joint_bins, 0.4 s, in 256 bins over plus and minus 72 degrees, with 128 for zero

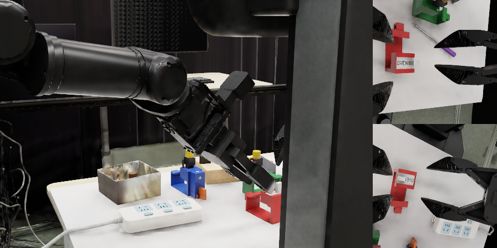R joints 1 -74 53 -122 7 6 35, 162 -167 111, -6 55 -83, 95 28 12, 29. L joints -7 38 -73 -117 7 35 -9, 139 -89 81, 9 -72 -69, -99 -14 1, 59. Camera -599 405 400, 89 -40 -21, -41 -91 0

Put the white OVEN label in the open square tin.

136 131 120 122 120 147 129 78 128 128 128 128 128 128 128 164
